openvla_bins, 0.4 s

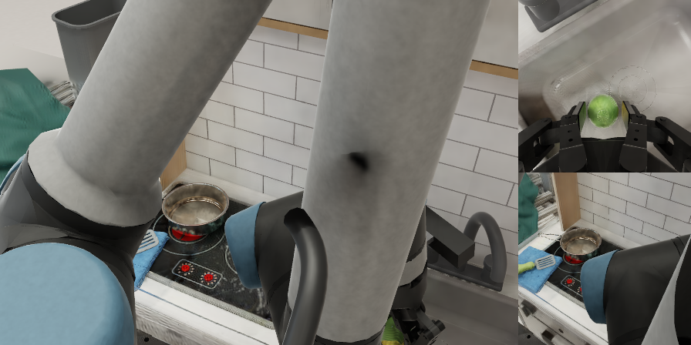R 177 198 727, 22 68 70, 54 51 -67, 43. Camera 581, 0 -79 -61

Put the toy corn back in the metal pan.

128 127 127 128 128 128 0
